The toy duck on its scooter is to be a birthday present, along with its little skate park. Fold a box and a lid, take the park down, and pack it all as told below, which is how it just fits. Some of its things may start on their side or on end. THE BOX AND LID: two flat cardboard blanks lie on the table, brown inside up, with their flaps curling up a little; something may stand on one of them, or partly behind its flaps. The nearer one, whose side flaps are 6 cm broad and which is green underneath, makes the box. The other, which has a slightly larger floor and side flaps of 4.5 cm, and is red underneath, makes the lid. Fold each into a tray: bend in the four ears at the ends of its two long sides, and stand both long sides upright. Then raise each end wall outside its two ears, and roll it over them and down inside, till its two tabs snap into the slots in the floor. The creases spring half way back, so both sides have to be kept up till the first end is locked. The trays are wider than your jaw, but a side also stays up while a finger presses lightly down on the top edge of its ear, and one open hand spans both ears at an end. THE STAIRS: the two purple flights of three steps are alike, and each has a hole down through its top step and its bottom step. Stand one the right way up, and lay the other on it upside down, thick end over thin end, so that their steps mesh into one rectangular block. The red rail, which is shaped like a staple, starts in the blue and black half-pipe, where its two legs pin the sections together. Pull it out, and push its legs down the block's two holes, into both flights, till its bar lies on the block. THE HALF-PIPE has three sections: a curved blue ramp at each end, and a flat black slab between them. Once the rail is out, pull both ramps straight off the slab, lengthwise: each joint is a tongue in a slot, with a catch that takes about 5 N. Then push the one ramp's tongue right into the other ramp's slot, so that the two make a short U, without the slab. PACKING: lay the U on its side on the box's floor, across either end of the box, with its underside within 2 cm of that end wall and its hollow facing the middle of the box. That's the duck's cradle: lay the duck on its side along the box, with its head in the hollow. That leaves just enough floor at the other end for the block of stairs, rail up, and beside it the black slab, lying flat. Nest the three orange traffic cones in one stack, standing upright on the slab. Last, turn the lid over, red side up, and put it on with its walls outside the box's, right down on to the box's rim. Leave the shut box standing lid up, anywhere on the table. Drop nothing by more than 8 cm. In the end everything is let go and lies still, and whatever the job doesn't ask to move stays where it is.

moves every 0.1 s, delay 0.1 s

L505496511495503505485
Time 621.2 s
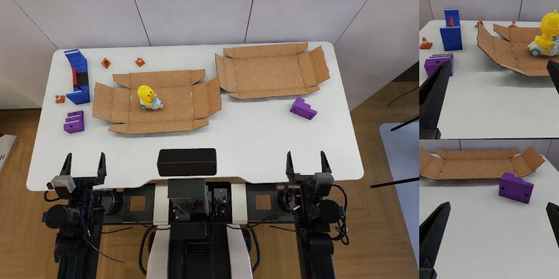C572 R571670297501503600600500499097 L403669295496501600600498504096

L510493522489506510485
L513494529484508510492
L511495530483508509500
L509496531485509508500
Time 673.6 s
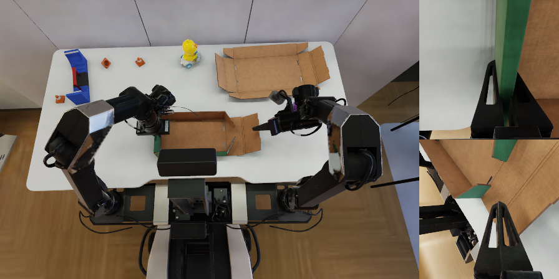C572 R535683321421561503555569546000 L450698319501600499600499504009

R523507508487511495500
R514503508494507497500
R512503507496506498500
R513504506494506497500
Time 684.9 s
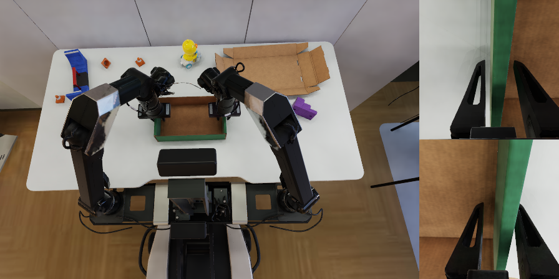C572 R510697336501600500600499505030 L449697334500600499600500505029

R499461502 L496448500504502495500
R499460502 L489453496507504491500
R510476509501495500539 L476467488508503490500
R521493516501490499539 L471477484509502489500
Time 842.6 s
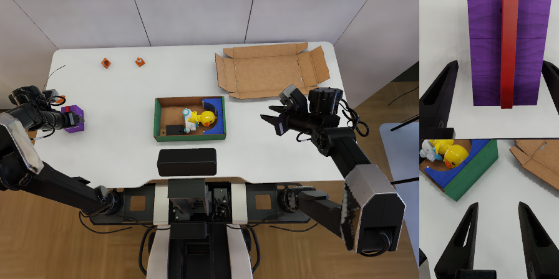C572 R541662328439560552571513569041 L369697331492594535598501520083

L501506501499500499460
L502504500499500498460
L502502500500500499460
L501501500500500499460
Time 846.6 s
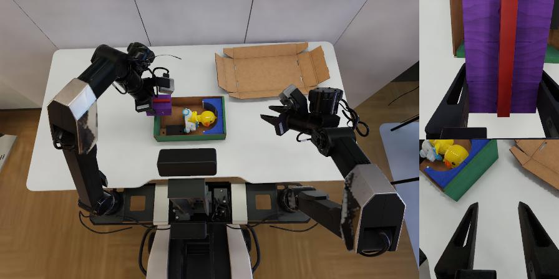C572 R541662328439560552571513569041 L451678340520598501511499401054

L509498501501504500490
L509497501501504500490
L509498501502505499490
L507498502502504499490
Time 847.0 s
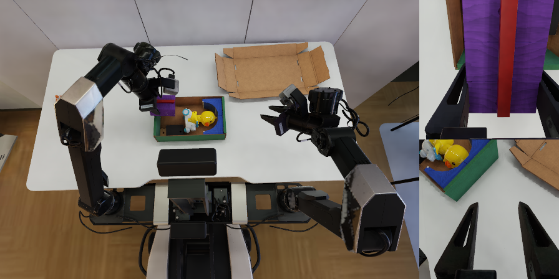C572 R541662328439560552571513569041 L454679340520598499506498400054

L504497501
L503496501
L502495501
L502495501
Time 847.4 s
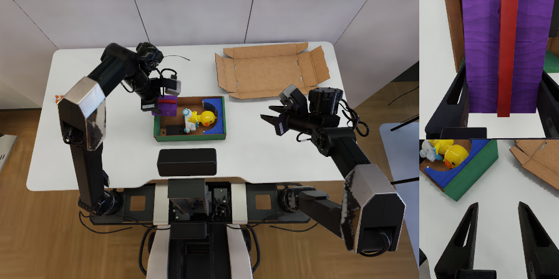C572 R541662328439560552571513569041 L455679340520598499504498400054

L501496501
L501496500
L501496500
L501497500
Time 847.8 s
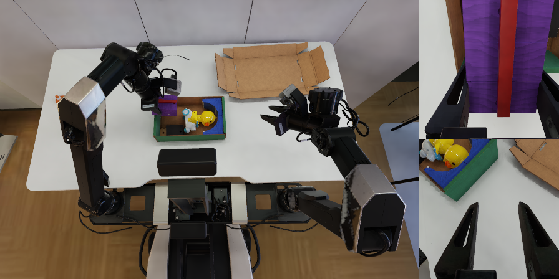C572 R541662328439560552571513569041 L455679340520598499503498400054

L500498500
hold
hold
hold
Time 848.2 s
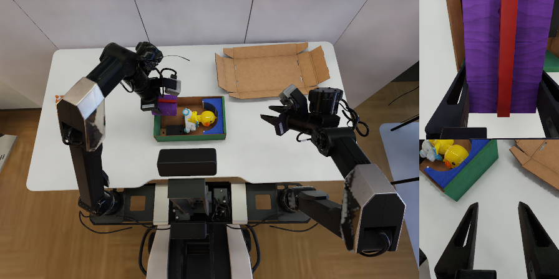C572 R541662328439560552571513569041 L455678340520598500503499400054

hold
L502500501500498500490
L503499502501497499490
L504504502501498505490
L503509501500499510490
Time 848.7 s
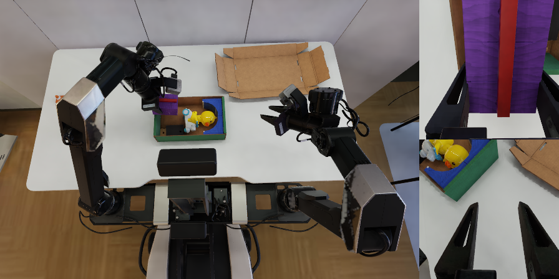C572 R541662328439560552571513569041 L456678341520598501505500400054

L505512500500500512490
L504515501499500513490
L507511500499501508490
L510507501499501503490
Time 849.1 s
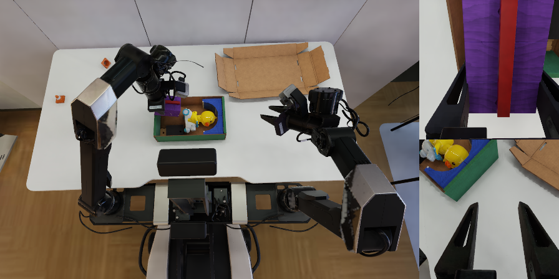C572 R541662328439560552571513569041 L457681341506600501505501400054

L509504501
L509503501
L504508500500499495490
L499514500500500488490
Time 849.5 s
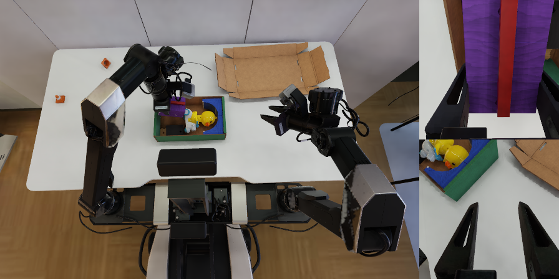C572 R541662328439560552571513569041 L461683341507600501505501400054

L492515498499499486490
L489512499500498485490
L492514499500499489490
L493515499500499494490
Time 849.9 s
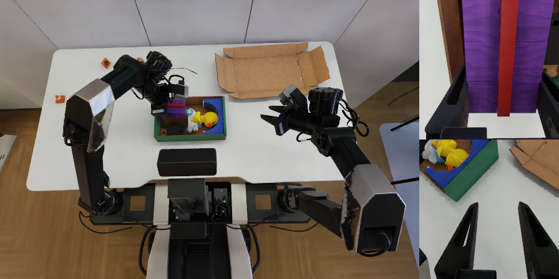C572 R541662328439560552571513569041 L461689341526597501505500400054

L496511499500499497490
L497510499500500497490
L498509500500500497490
L497509501500499498490
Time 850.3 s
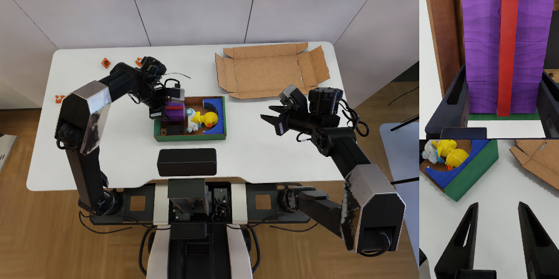C572 R541662328439560552571513569041 L460693341532595502505500400054

L498508500500499498490
L498505501
L498506501
L499507501
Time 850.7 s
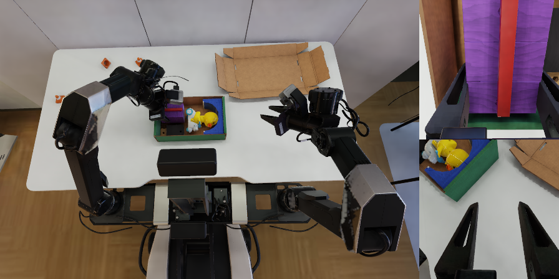C572 R541662328439560552571513569041 L459696340534594502505500400054

L499507500
L499505500499500500514
L499503500499500500506
L499502501
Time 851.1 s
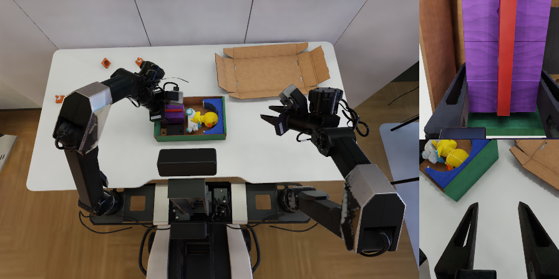C572 R541662328439560552571513569041 L459697340534594502505500400059

L498503501
L498503501
L498503500
L499502500
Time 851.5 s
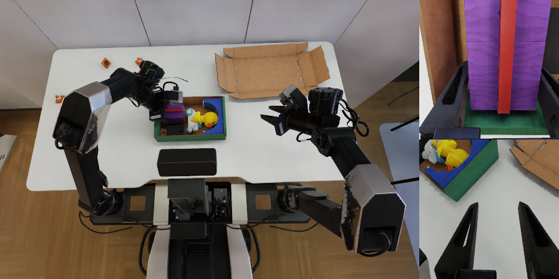C572 R541662328439560552571513569041 L459697341535594502505500400060

hold
hold
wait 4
L499476501
L498452501
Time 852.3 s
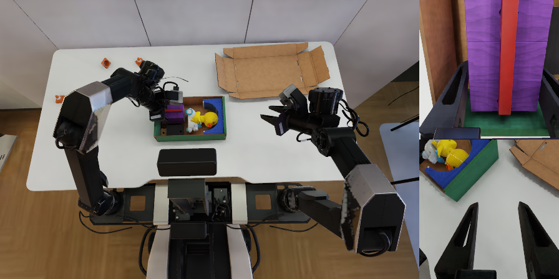C572 R541662328439560552571513569041 L459697340534594501505499400060

L492451512504495498500
L486462520508489497500
L482480519508484498500
L483490516508483498500
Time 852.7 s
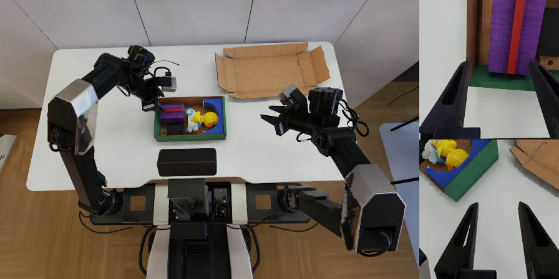C572 R541662328439560552571513569041 L455682345535593509515504401060

L484495514509482498500
L483497513509482499500
L484497512508482498500
L484497513508482498500
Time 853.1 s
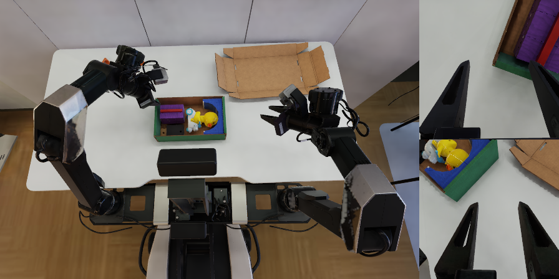C572 R541662328439560552571513569041 L449681352532591528540513409060

L484497513509482499500
L484498513509482498500
L484498513508483498500
L483498513508482499500
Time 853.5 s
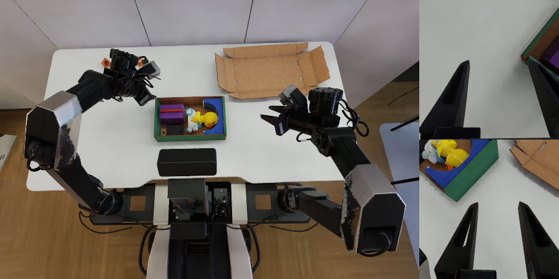C572 R541662328439560552571513569041 L442681358524586545563522425060

L484498513508482498500
L485498513508482498500
L484499513508482499500
L485499513508483499500
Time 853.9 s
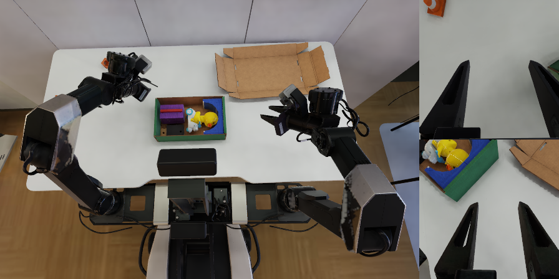C572 R541662328439560552571513569041 L435680364512580559581527447060

L485499513508483498500
L485499513508482498500
L484501513508482499500
L485503513507483499500
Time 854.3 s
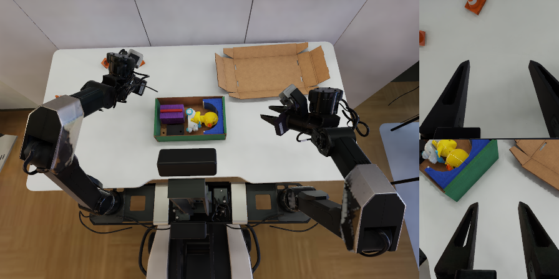C572 R541662328439560552571513569041 L429679369496571570592530474060

L486504513507482498500
L486504514507482498500
L486506514506483499500
L486507514506483499500
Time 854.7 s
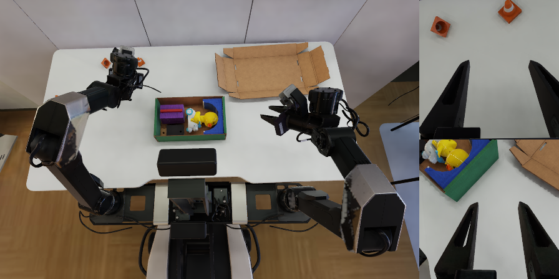C572 R541662328439560552571513569041 L422679374479564574596529502060

L486507514507482499500
L486508514507482499500
L487510514507483499500
L487511514507483499500
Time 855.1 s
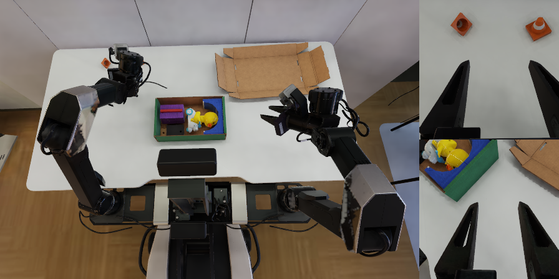C572 R541662328439560552571513569041 L416681379461557572592526530060

L486512514507482499500
L486513513507482498500
L487515513506482499500
L487515512506482499500
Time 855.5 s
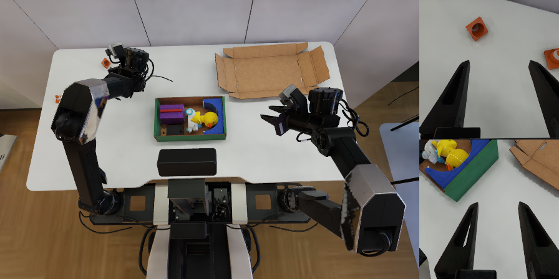C572 R541662328439560552571513569041 L410684384444550566581518556060

L488516513506482499500
L488516512506482499500
L489515512505484499500
L491513510504487500500
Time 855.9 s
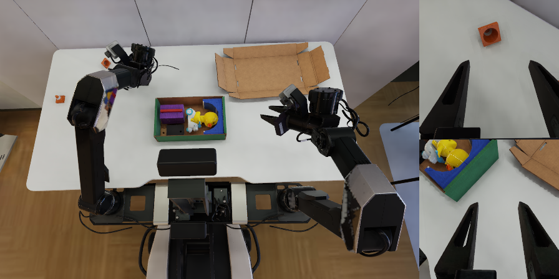C572 R541662328439560552571513569041 L405688388429545555564509576060

L492511508503489500500
L496507505502494500500
L496506505501495500500
L495505504502494500500
